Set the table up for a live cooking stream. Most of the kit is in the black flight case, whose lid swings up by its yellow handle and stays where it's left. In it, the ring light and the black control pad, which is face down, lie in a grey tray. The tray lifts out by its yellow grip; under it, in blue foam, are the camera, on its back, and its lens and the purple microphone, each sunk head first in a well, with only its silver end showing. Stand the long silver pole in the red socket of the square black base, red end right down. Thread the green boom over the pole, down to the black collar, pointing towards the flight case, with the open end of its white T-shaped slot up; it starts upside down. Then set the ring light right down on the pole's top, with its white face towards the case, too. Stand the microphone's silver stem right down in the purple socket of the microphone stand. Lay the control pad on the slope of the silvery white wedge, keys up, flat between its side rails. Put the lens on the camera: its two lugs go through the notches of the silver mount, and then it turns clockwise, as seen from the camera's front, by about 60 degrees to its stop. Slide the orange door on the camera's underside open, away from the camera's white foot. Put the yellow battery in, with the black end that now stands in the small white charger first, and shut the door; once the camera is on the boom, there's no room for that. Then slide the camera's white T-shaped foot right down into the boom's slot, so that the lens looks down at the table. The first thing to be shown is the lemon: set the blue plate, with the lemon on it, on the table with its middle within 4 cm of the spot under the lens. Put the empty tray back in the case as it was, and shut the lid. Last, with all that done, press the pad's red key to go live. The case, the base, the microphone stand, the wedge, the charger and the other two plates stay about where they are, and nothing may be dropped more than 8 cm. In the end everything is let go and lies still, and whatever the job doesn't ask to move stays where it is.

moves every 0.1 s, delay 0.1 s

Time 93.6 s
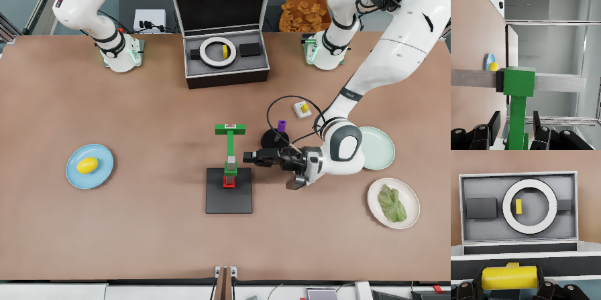C571 R497648476502599487400501491061e377567464 L514671304400502507498400500045e622600388

R497502537498498501490
R497503533499498502490
R498503528499498502490
R499503523500498502490
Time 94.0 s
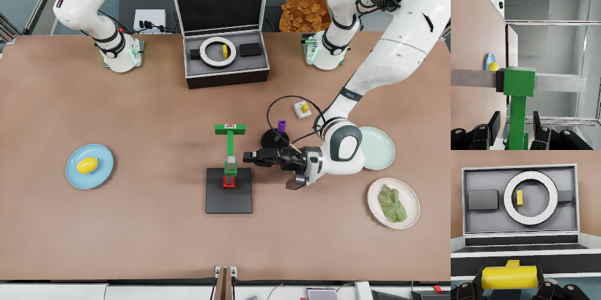C571 R496648486504598483400502491061e378567465 L514671304400502507498400500045e622600388

R499503520501498503490
R499502518501498503490
R499502517501498503490
R499503518501498503490
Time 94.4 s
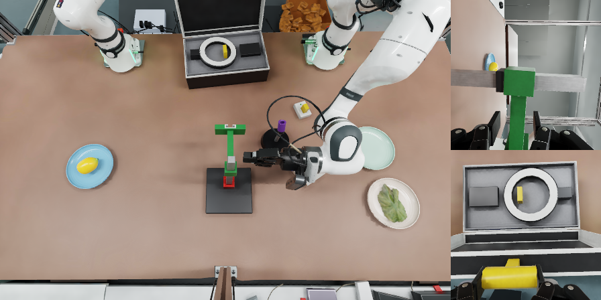C571 R495649490504598480400502491061e379567466 L514671304400502507498400500045e622600388

R499503519501498503490
R499504519501498503490
R499503517502498503490
R499502514502498503490
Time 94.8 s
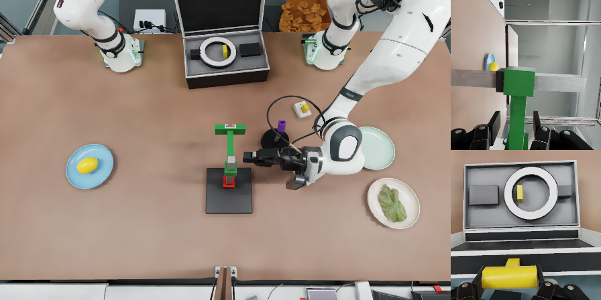C571 R495650492504598479400503491061e379567466 L514671304400502507498400500045e622600388

R500502512503498503490
R500501511503498503490
R500501510503498503490
R500501510503498503490
R500501510503498503490
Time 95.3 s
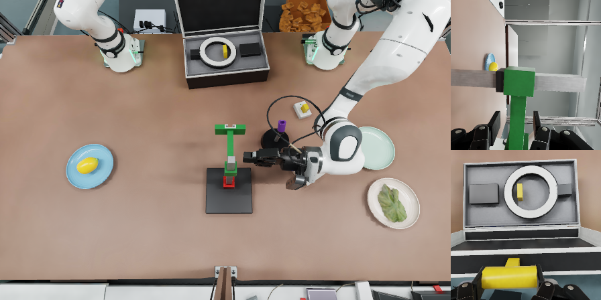C571 R495650493504598479400503491061e380567466 L514671304400502507498400500045e622600388

R500501509502498503490
R500501507502498503490
R501500505502499502490
R501500503
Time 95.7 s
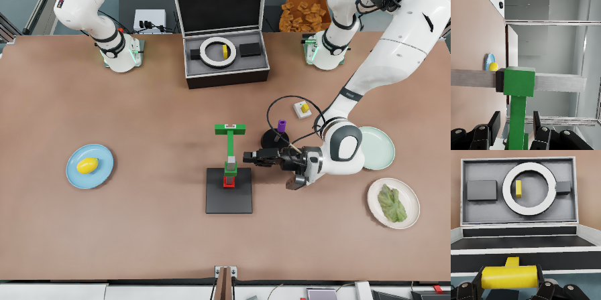C571 R495650495502598480400500491061e381568465 L514671304400502507498400500045e622600388

R502499501
R502499500
R502499499
R502499499
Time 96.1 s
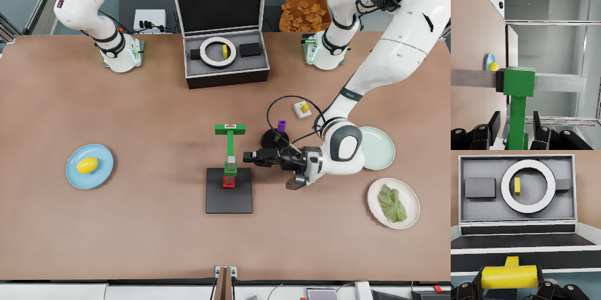C571 R495650496501598481400499491061e382568465 L514671304400502507498400500045e622600388

R502499499
R502499499
R502499499
R502499499
R502499499
R502499499500499499528
R502499499500499499528
R502499498500499499528
R501500497499500499520
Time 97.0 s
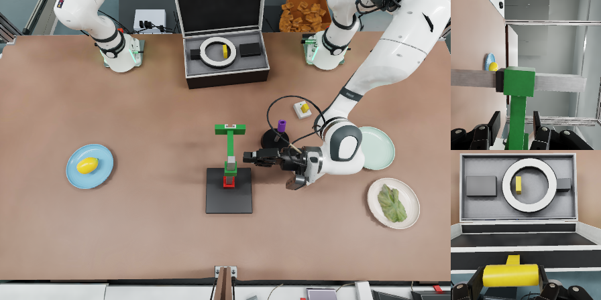C571 R496649497502598482401500488081e382568465 L514671304400502507498400500045e622600388

R497505494499502500508
R496508494
R496508494
R496508494
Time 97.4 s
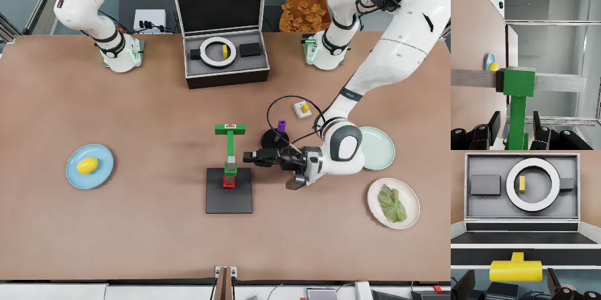C571 R496649497502598482401500488089e382568465 L514671304400502507498400500045e622600388

R497505495
R499503497
hold
hold
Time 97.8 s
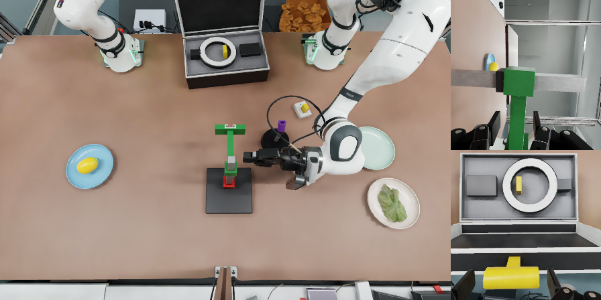C571 R495651496501598482401499489089e382568465 L514671304400502507498400500045e622600388

R500498499
R499498499
R499498499
R499498499
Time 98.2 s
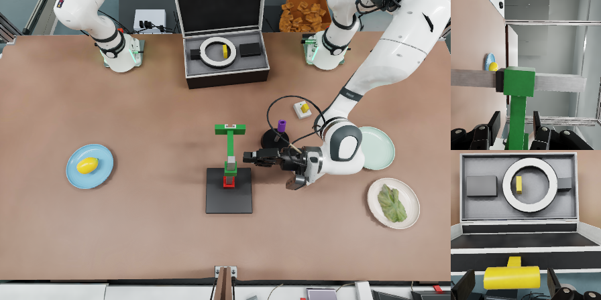C571 R495650496502598482401500490089e382568465 L514671304400502507498400500045e622600388

hold
hold
hold
hold
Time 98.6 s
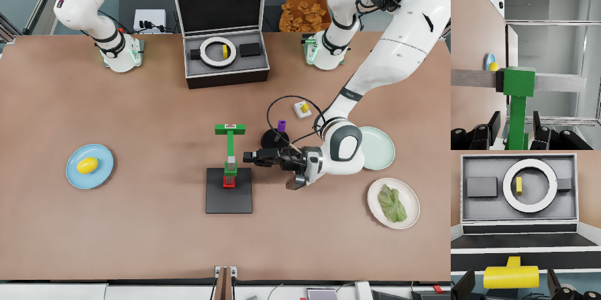C571 R495650496502598482401500490089e382568465 L514671304400502507498400500045e622600389

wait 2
R500488502 L496490515493501497500
R500476504 L493479531486502493500
R500464507 L490471547480504489500
R499456508 L491468557477504486500
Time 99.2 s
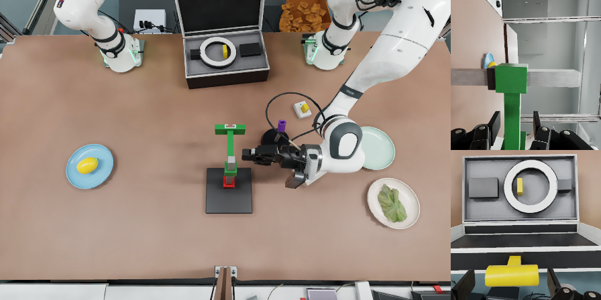C571 R495647496504598481401502490089e381567465 L511666308400504509496400509045e621595393

R498465508 L493471559477504485500
R498478507 L496477558478504485500
R498491505500499503500 L500487549481503488500
R498497503500499504500 L500492546481504488500
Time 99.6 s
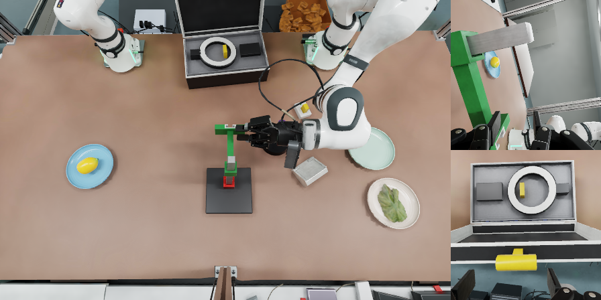C571 R495638497505598481401503490089e380567466 L507655323402518510486405529045e619582408

R498498503500499504500 L500495546481505488500
R500498503 L499497539484505490500
R503499504 L498496541483506489500
R504500503 L497496544481507489500
